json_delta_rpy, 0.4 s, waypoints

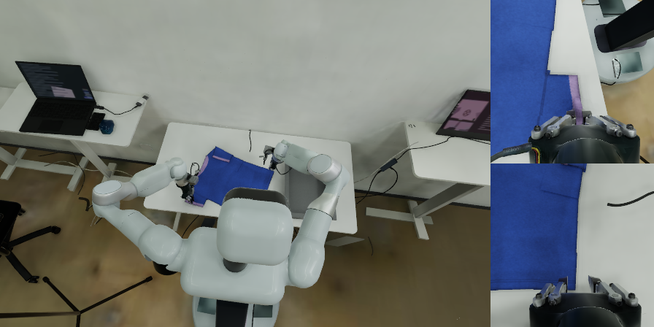R 618 -130 74, 21 16 -96, 96 -22 17, 36. L 364 289 23, -22 -16 -96, -96 22 18, 11. Camera -128 -29 1466, 47 3 -88, 11 -99 2

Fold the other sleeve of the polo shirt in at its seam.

{"right": {"position": {"x": 0.5, "y": -0.9, "z": -0.1}, "rotation": {"roll": 0.3, "pitch": -0.3, "yaw": -0.4}}, "left": {"position": {"x": 20.8, "y": -8.6, "z": 47.5}, "rotation": {"roll": 1.1, "pitch": 2.2, "yaw": 0.2}, "grip": 0.00}}
